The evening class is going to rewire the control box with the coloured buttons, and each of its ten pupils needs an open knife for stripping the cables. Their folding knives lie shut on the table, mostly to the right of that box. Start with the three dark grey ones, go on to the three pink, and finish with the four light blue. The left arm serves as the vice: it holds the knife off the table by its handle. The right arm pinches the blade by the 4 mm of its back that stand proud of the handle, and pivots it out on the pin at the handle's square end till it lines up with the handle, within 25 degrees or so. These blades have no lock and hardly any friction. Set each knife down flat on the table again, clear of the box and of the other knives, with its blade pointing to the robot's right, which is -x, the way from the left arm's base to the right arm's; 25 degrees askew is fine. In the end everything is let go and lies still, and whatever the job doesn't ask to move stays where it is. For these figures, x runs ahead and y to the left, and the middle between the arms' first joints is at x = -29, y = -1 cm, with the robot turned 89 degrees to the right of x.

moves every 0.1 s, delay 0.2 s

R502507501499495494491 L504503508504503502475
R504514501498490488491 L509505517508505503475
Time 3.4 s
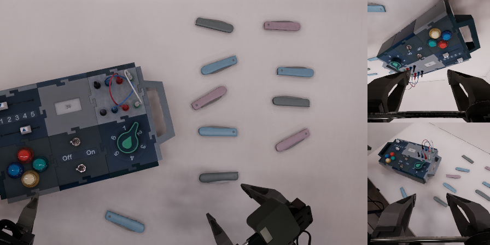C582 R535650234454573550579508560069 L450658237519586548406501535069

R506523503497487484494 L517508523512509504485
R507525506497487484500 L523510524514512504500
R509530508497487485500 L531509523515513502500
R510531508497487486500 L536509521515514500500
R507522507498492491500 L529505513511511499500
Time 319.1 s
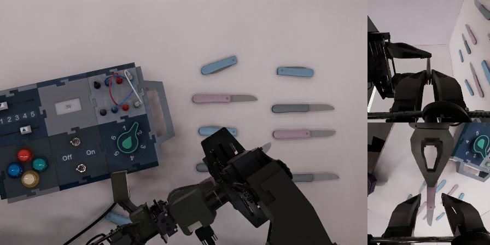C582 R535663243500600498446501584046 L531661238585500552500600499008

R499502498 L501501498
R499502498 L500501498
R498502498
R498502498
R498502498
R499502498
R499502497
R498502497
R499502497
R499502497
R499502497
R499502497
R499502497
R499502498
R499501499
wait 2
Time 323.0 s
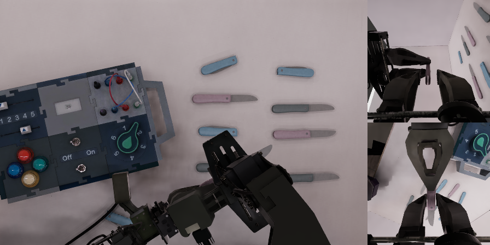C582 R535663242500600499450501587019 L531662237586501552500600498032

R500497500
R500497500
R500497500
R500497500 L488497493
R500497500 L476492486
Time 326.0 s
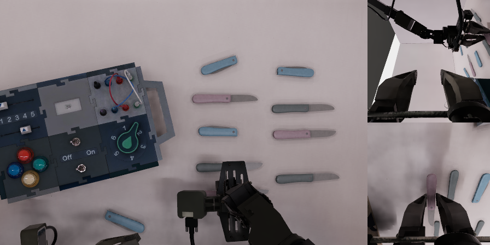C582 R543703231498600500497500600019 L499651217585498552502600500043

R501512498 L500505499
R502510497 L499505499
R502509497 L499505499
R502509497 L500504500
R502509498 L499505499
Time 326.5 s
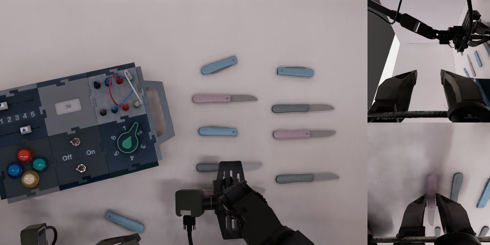C582 R543708231499600500497500600019 L499651217585498552502600500043

R502507497 L499505499
R502504497 L500504499
R502502498 L500505499
R502501498 L500505499
R502501497 L500505500
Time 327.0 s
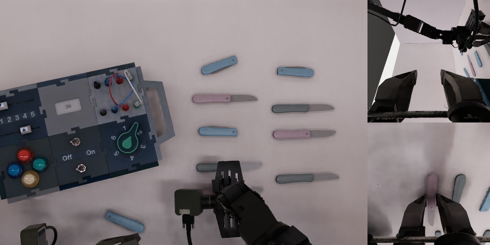C582 R543711231499600500497500600019 L499651217585498552502600500043

R503501497 L500504499
R502500498 L500505499
R502500497 L500504499
R502500497 L499505500
R502500497 L500504499
R502500499 L500504499
R502500498 L499504499
R502500497 L499504499
R502500497 L499505499
R502500498 L500504499
R502500497 L500505499
R503501497 L500505499
R503501497 L500505499
R503501497 L500505499
R502500497 L499504499
R502500497 L500504498
R502500497 L500503499
R502500497 L500504499
R502500498 L499505499
R502500498 L499505499
R502500497 L500505498
R502500498500500500518 L500505499
R502500497500500500518 L500505499
R502500497499500500515 L500505499
R502500497 L500505499
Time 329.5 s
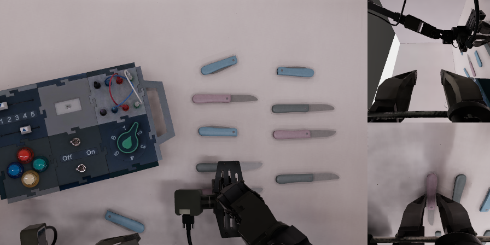C582 R543711231499600500497500600027 L499651217585498552502600500043

R502500498 L500505499
R502500498 L500504498
R503500498 L500503499
R502488498
R503476498
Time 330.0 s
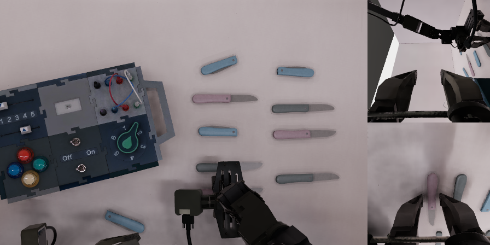C582 R543711231498600500498500600036 L499651217585499552501600499043

R502464505501501500500
R502459513
R503466526501502501524
R503473536501502501524
R504479539501503501515
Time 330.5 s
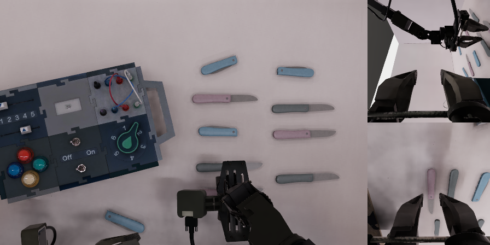C582 R544700232499600499498501600041 L499652217585499552501600499043

R504487541
R505494543
R506498543501502500500
R505502544501503500500
R505506544
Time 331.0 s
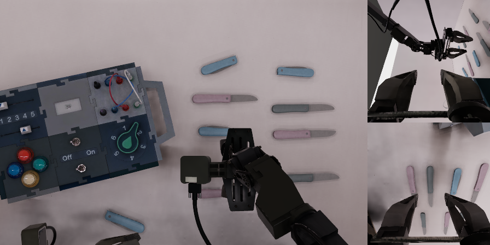C582 R544694248499600499500501600060 L499652217585500552501600499043

R505504533
R504507527501502501500
R504511525
R503517519
R502518512
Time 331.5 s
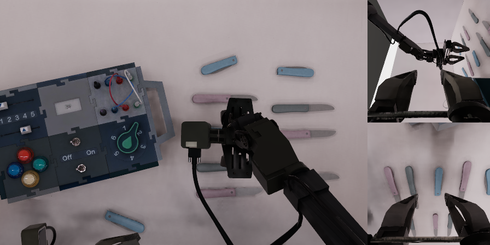C582 R545698261499600498503502600060 L499652217585500552501600499043

R501516506
R501513506
R502510505
R502509503
R502507503
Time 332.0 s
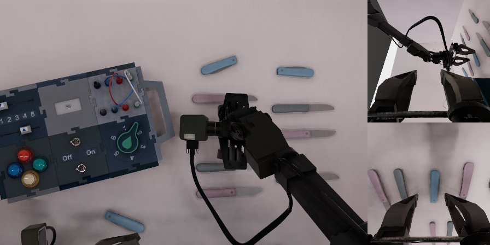C582 R545706264499600498504502600060 L499652217585500552501600499043

R503506503
R503506503
R503506502
R503504502
R503501502
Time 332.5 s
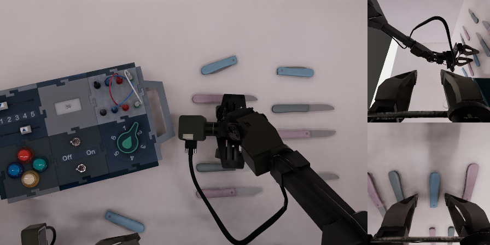C582 R545710265498600499504501600060 L499652217585500552501600499043

R503499502
R503499502
R503498503
R503499502
R503499502
R503499502
R503499502
R503498503
R503499502
R504499502
R503499502
R503499503501501500500
R503498506
R504499505502501500460
R503499504502501500460
R503499504502500500460
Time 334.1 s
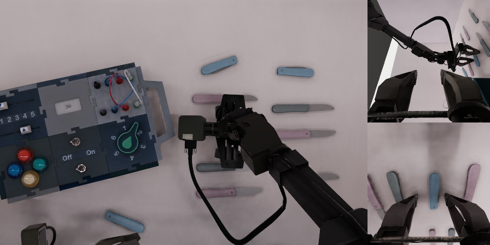C582 R545711265498600499503501600054 L499652217585500552501600499043

R503499503501501500471
R503499502501500500479
R503499502501501500479
R503499502501501500479
R503488502
